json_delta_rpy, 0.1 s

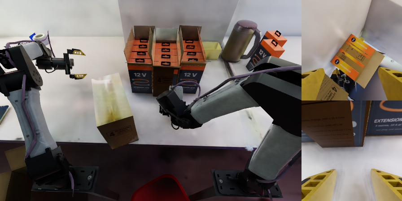R 319 -77 33, 79 3 -61, -1 -100 -7, 58. L 509 377 120, 41 -85 -34, 60 -4 80, 93. Camera -85 3 563, 63 3 -78, 3 -100 -1

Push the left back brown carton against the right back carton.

{"right": {"position": {"x": 3.4, "y": 4.0, "z": -0.2}, "rotation": {"roll": -0.8, "pitch": -0.9, "yaw": 0.1}, "grip": 0.61}}
